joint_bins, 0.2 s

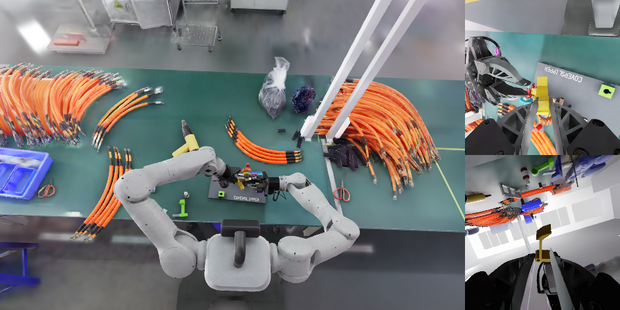R joints -47 -31 22 -90 -107 4 -62, 371 -43 241, -1 100 -3, -95 0 30, 25. L joints -40 -52 45 -111 -17 -26 -33, 368 9 269, 1 -50 -86, -17 85 -50, 17. Camera -104 26 1395, 48 0 -88, 3 -100 1

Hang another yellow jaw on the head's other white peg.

129 133 130 126 131 125 126 135 128 128 128 128 128 128 128 0
